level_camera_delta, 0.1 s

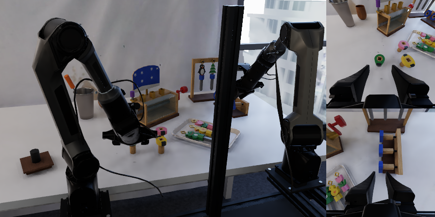R 325 420 1114, -27 85 45, 93 11 36, 26. L -100 448 785, -2 66 75, 100 -1 4, 59. Camera 528, 0 40 92, 100 0 0

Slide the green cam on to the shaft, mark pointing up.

R500499497500500499501 L498500501500500500501
